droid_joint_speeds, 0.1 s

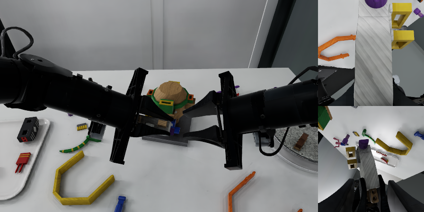R joints 13 79 -42 75 48 46, 275 -78 190, 30 79 -54, -92 9 -37, 36. L joints -28 94 -58 -77 44 -32, 282 -27 183, 13 -84 -53, 79 -23 56, 20. Camera -2 -21 470, 76 1 -65, 0 -100 -1

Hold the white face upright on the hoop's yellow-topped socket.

[0.00, 0.00, 0.00, 0.00, 0.00, 0.00, 0.65, 0.14, 0.13, 0.03, -0.35, 0.37, -0.19, 1.00]
